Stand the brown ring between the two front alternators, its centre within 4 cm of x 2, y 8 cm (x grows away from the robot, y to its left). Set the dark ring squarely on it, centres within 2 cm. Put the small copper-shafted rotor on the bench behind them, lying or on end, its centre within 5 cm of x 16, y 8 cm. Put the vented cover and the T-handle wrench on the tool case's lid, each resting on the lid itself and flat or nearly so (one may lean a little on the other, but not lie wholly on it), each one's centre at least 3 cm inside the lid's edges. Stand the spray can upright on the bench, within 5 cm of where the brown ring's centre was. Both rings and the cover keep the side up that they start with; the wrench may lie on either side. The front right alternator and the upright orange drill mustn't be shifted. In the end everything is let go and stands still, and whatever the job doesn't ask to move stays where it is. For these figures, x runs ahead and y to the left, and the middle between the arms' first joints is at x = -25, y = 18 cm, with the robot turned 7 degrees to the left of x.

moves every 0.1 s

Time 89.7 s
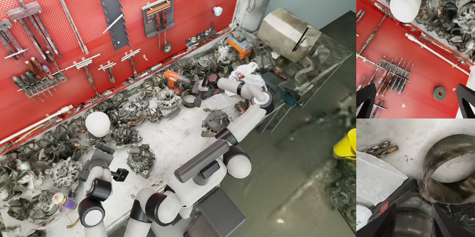C559 R540782461509596525406500534039e592697389 L424697329454562563452542423090e452725234

hold
R500499502
hold
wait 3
R496508504500502501500
R492516509500504501500
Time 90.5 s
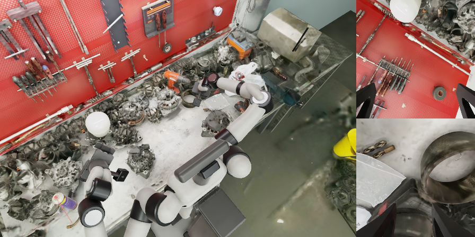C559 R539784463508597525407499536039e589696390 L424697329454562563452542423090e452725234

R491522509500504500500
R492526507499504500500
R496517503e477493510
R499517500e479492509
R498514502501500498500
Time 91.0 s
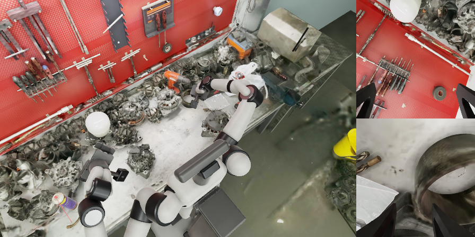C559 R537794465509597523409499541039e579695395 L424697329454562563452542423090e452725234

R496513503501501499500
R500510500
R501510498e485495505
R499508500e482492506
R500507501
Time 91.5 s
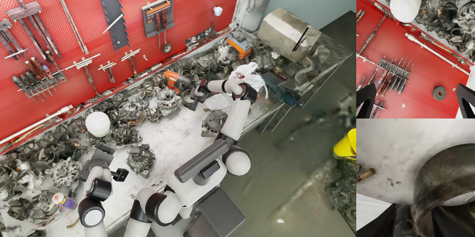C559 R537799465510597523409499542039e572694398 L424697329454562563452542423090e452725234

R499504503501500499500
R499506501
R500509499e486499503
R499508499e484496504
R501503500
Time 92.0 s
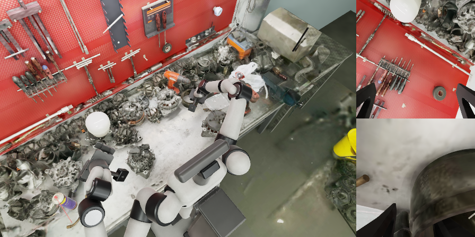C559 R537803465510597523409499543039e568694399 L424697329454562563452542423090e452725234

hold
hold
hold
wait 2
R501499501500500499461
R500499500500500499461
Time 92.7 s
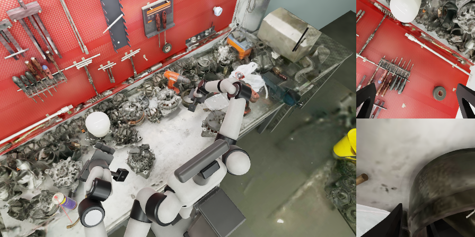C559 R537802465511597524409500542019e567694399 L424697329454562563452542423090e452725234

R501500500500500499475
R500500500500500500489
R500500500500500500489
R500500500500500500489
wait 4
R501495499
R502490499499500500490
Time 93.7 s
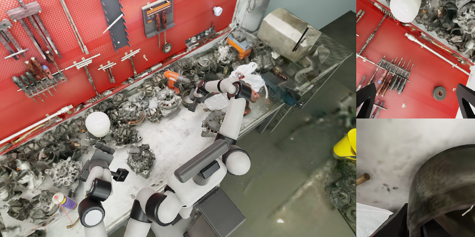C559 R537802464511597523409501543013e568693399 L424697329454562563452542423090e452725234

R506481496496500502490
R510473495493499504490
R511468493492498507490e516478493
R511465492492497509490e518479492
R505465487493495510490
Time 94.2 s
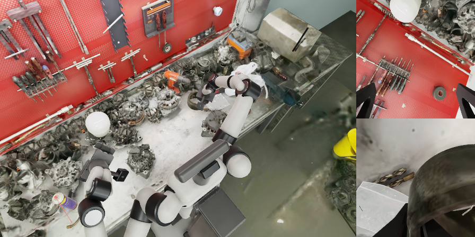C559 R547794456506600505409503541013e575686396 L424697329454562563452542423090e452725234

R501467482494493510490
R493467480497492509490
R486467479500491510490
R478466481503490510490
R474466482505490509490
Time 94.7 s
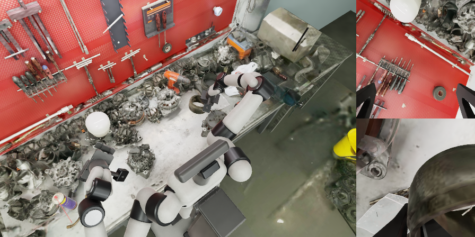C559 R547784442494600499404495529013e582674390 L424697329454562563452542423090e452725234

R473468482506491508490
R473470481507491508490e504471483
R475472481508491506490e502473483
R474475480508491506490
R472478478507491506490
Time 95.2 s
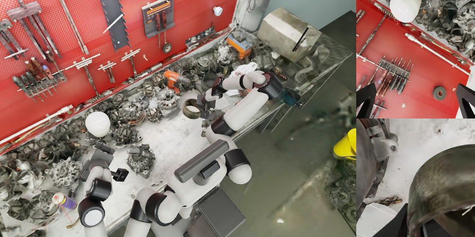C559 R537775429485599505402484514013e583662383 L424697329454562563452542423090e452725234

R475482477507491505490
R478488474507492504490
R479493472506492503490
R482501471504494501490
R485506472504495500490
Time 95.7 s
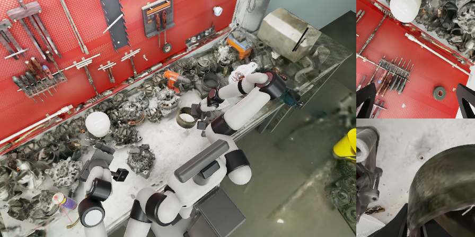C559 R530774414483598511402483502013e584658379 L424697329454562563452542423090e452725234

R488512472503497498490e557553489
R478513470503496499490e540551493
R467508475505495502490
R475507481506497500490
R485512479504500497490
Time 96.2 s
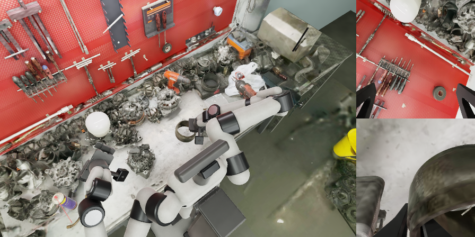C559 R528785399492599513400492501013e598677376 L424697329454562563452542423090e452725234

R486514475503501497490
R482513474505502498490
R481511476507502498490
R483503487505500501490
R483502490505501502490
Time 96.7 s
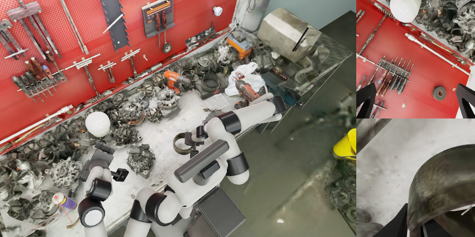C559 R525793387501598518400500505013e597690379 L424697329454562563452542423090e452725234

R485504492507502501490
R485507484504502500490
R486508485e487516508
R489506493502501501490e486509508
R487501502505500503490
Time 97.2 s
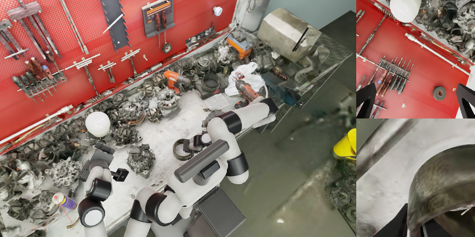C559 R524799380506597522401504509013e593698382 L424697329454562563452542423090e452725234

R483496506505500504490
R487499502503499503490
R493503499
R494503500e491501505
R493502500e490499506
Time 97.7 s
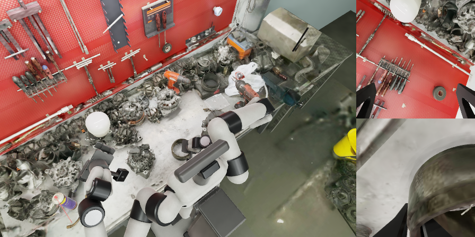C559 R523802380506597524401504510013e591700383 L424697329454562563452542423090e452725234

R489499503501500503490
R487497505502500504490
R491497503502500503490
R491496503501499503490
R492496502501499503490
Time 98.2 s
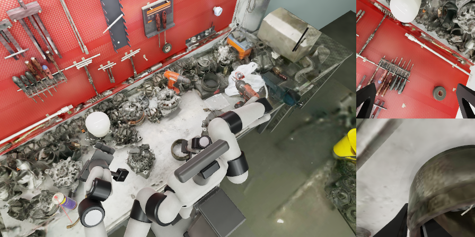C559 R522802380505597525401503511013e589701384 L424697329454562563452542423090e452725234

R492496502501499503490
R492496502
R493496502
R494496502
R494496501
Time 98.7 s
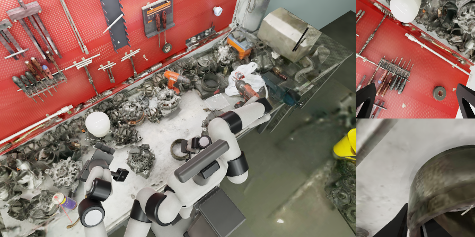C559 R521802380504597525401501510013e589701384 L424697329454562563452542423090e452725234

R496497501
R498499501
hold
hold
hold
hold
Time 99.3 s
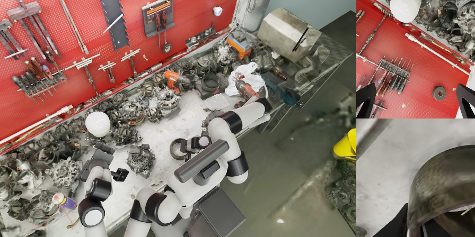C559 R520801381503597526400500510013e589700384 L424697329454562563452542423090e452725234

R500499500500500500529
R500499500500500500529
R501487500500499499524
R508480498498499496506
R508473506498499495500
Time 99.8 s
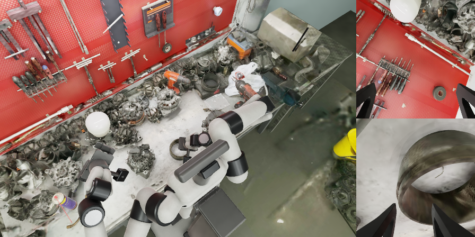C559 R517794382499596526400498506040e590696384 L424697329454562563452542423090e452725234

R509475514498499494500e503467494
R510480526499502494500e501470495
R510485532500505495500
R513491534499508496500
R514493533498509497500
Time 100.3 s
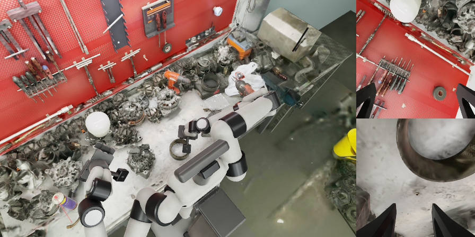C559 R517783395505597525401502511040e591685382 L424697329454562563452542423090e452725234

R514493534498511497500
R515494533498511498500
R515495532498511498500
R516496533498512498500
R516495533498512498500e498492499
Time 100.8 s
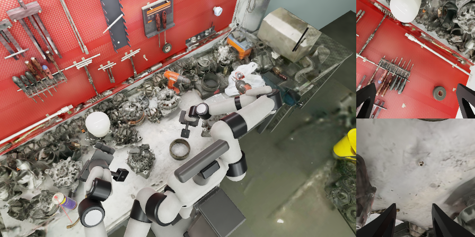C559 R521778412509597522404502528040e591681382 L424697329454562563452542423090e452725234

R517495531498512498500e498492499
R515494533499511499500
R514496530498511500500
R517497531499511499500
R518497530499511499500
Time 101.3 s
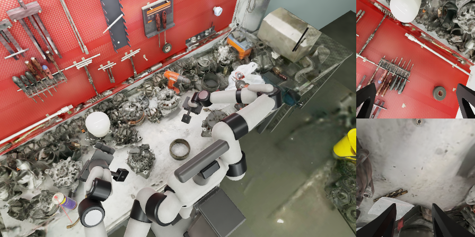C559 R527773429512597521411501545040e591679382 L424697329454562563452542423090e452725234

R519498528498510499500
R520498529498510498500
R522500528498510498500
R522501526497510498500
R524503525497509497500
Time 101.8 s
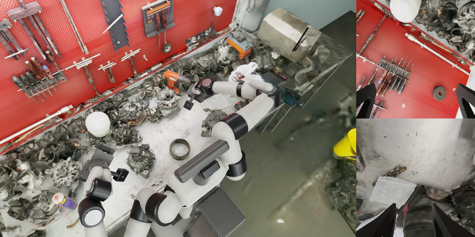C559 R533769446514597522418499558040e589679384 L424697329454562563452542423090e452725234

R526503525497509497500
R526503524497509498500
R526504524497509498500e501511505
R527505523497509498500e501513506
R530508521497509497500
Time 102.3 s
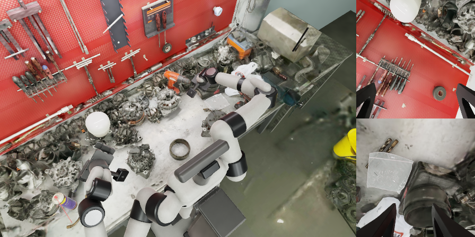C559 R542766461517596521426498567040e588683386 L424697329454562563452542423090e452725234

R535511520496510496500
R529508522497509498500
R524506521498508499500
R523508515498507499500
R520510510497506499500
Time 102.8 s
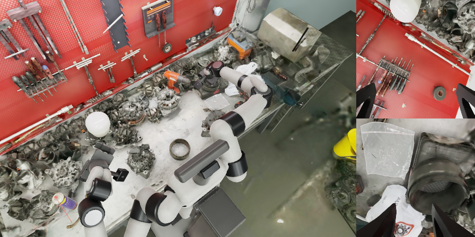C559 R553766473519596519435498576040e586686389 L424697329454562563452542423090e452725234

R514509504497504498500
R513508503497504498500
R513508503497504499500
R515507504498505499500
R515508502498504499500
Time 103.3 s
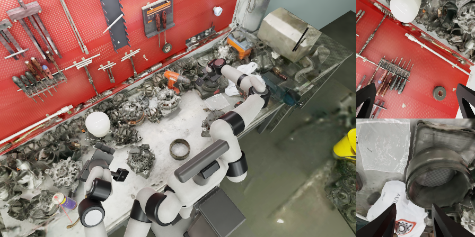C559 R556766478520596518439498579040e584689390 L424697329454562563452542423090e452725234

R512508501497504499500
R512508501497504499500
R512508501497503499500e501509502
R512509500497503499500e502509501
R511510496497503498500
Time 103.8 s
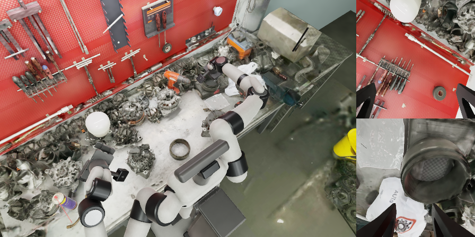C559 R558765481519596518442496581040e584691391 L424697329454562563452542423090e452725234

R510511493497502498500
R508509494497501498500
R508508494497501498500
R509508494497502498500
R509508495497502498500
R506507495
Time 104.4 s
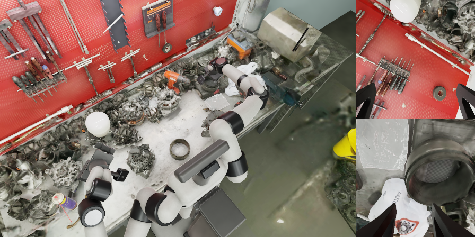C559 R559767480520597516443498582040e584691391 L424697329454562563452542423090e452725234

R505505497
R502502498
hold
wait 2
R506508502
R512516504
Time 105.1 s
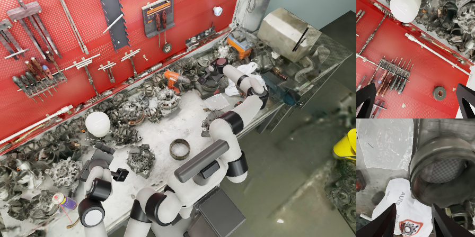C559 R562769479522597514444501583040e584692392 L424697329454562563452542423090e452725234

R513524504
R508525506
R501514505
R499513504
R498513505
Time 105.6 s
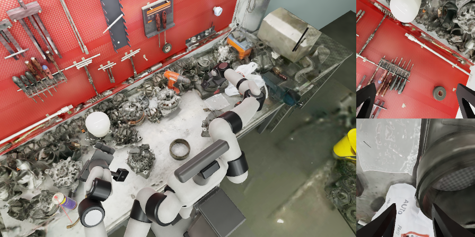C559 R567779480523596513444502583040e582697393 L424697329454562563452542423090e452725234

R499515505
R498511502
R496507503
R496506504
R496507503
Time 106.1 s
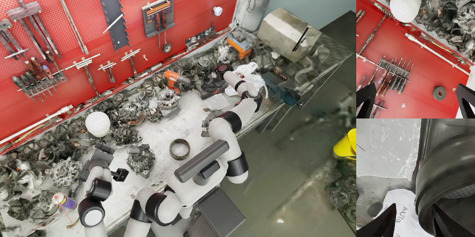C559 R568784481523596513444502583040e581701393 L424697329454562563452542423090e452725234

R496508502
R496507502
R497506503e501509500
R496505503e502508499
R496504501
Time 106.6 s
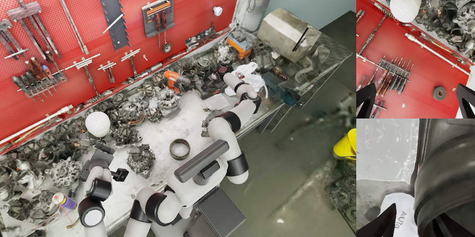C559 R568788481523596514445501583040e581704393 L424697329454562563452542423090e452725234

R494502500
R494499501
R495498502
R495498502
R495498502
R496498501
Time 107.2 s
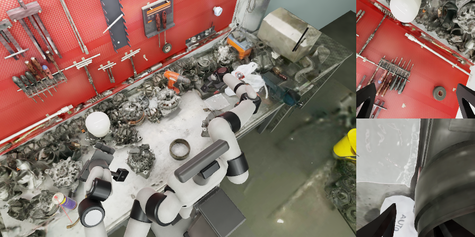C559 R567788481522597514444501583040e580704393 L424697329454562563452542423090e452725234

R497499501
hold
hold
hold
R500500500500500500461
